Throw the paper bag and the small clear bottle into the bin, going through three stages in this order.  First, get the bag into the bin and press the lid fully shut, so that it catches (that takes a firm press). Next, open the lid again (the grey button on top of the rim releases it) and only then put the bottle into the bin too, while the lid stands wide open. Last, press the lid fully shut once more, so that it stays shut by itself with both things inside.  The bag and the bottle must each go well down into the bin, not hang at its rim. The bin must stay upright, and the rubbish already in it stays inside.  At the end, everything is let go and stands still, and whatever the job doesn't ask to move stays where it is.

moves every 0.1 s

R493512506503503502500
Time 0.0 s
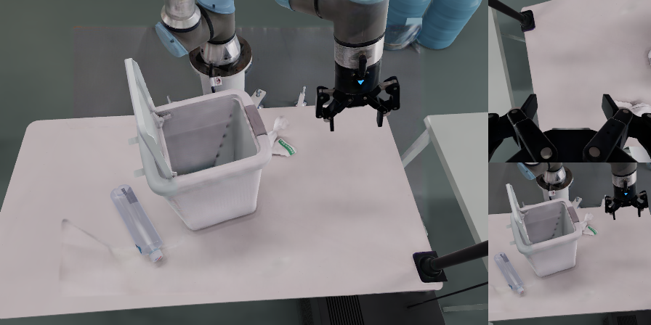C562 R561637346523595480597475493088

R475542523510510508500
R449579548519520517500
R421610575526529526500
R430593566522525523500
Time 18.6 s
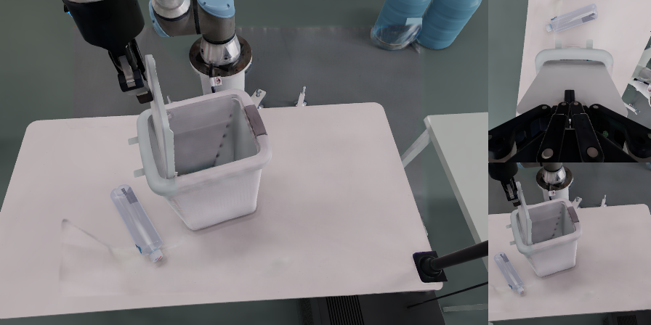C562 R466596335502600495529495404000

R521502507
R522503507
R523503508
R523504508501500500500
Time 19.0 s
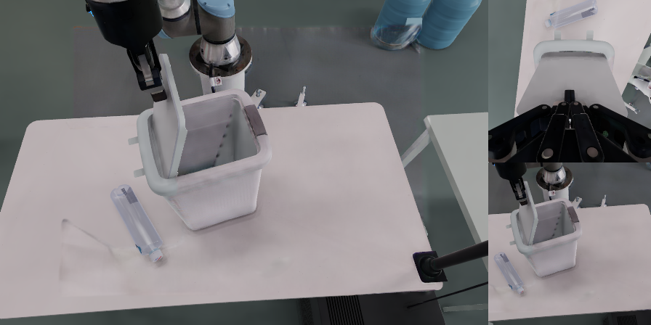C562 R471597336501600495529495404000

R518503506
R518504506
R518506506
R519507507
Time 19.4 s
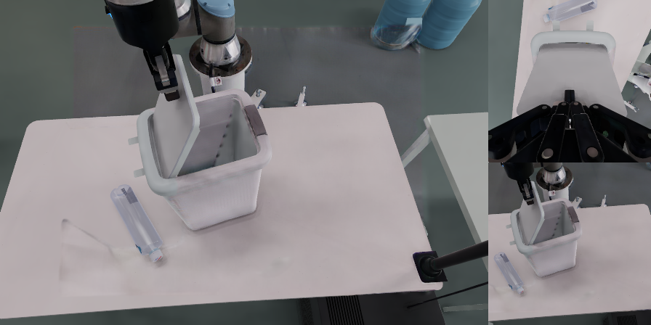C562 R475598338501600496529496404000

R520508507
R521509507500500501500
R521509507
R517507506
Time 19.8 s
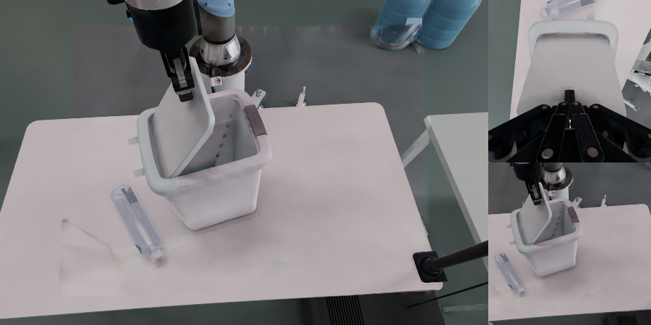C562 R480601339501600497529497404000

R516509506
R516510506
R516512506501500500500
R517513506
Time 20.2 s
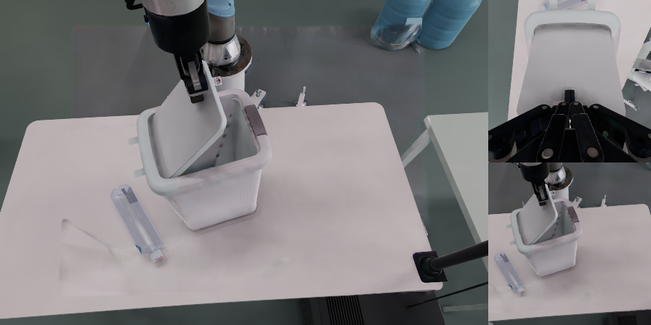C562 R484604341501600497529497404000

R518514506
R518514506
R515511505
R514512504
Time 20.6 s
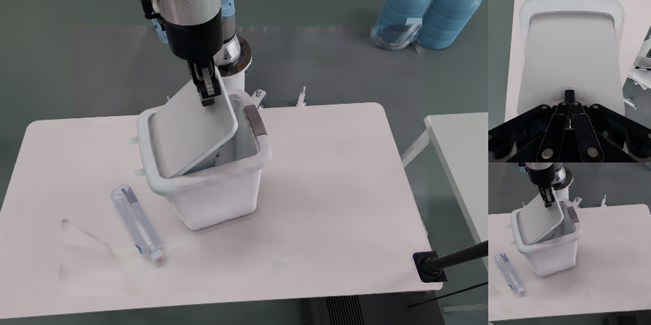C562 R488607342501600498529498404000

R513513504
R513515504500500500500
R513517505
R514518505
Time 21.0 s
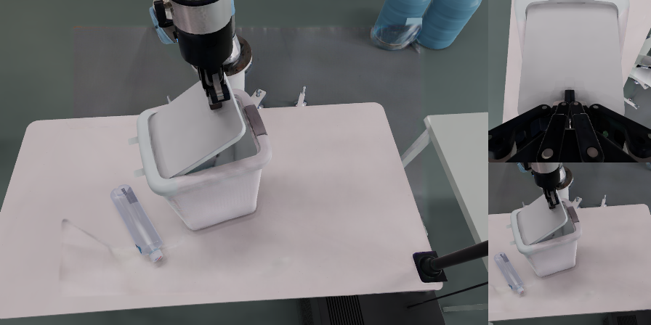C562 R491611343500600498529498404000

R514519505501500500500
R511515504
R510515503
R509516503
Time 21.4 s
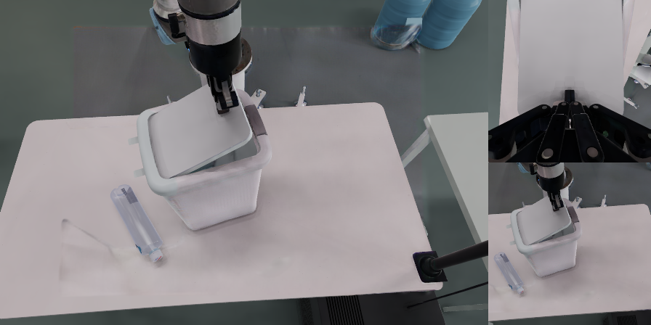C562 R494616344500600499529499404000

R509518503
R509519503501500500500
R509520503
R508517503
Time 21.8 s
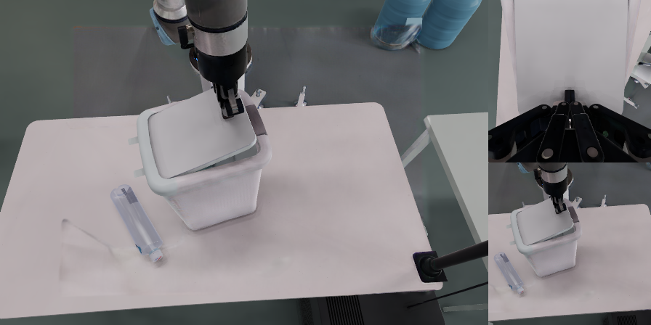C562 R496621344500600500529500404000

R507517502
R506516502
R506515502
R505514502
